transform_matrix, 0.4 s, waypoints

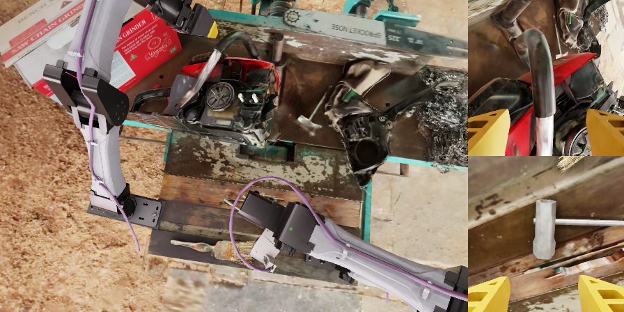R 54 -104 81, 0 -1 -100, 29 96 -1, 47. L 441 158 238, 4 -77 -64, -44 -59 68, 54. Camera 54 7 808, 19 4 -98, 22 -98 0
right matrix: -0.957 0.289 -0.001 0.054 0.289 0.957 -0.013 -0.104 -0.003 -0.012 -1.000 0.081; gripper: 0.047
left matrix: 0.898 -0.438 0.045 0.441 -0.248 -0.587 -0.771 0.158 0.364 0.681 -0.635 0.238; gripper: 0.054

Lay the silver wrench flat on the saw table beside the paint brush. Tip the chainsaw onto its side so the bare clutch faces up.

right matrix: -0.956 0.293 -0.001 0.054 0.293 0.956 -0.011 -0.104 -0.002 -0.011 -1.000 0.081; gripper: 0.048
left matrix: 0.904 -0.425 0.049 0.442 -0.238 -0.595 -0.768 0.160 0.356 0.682 -0.639 0.235; gripper: 0.055
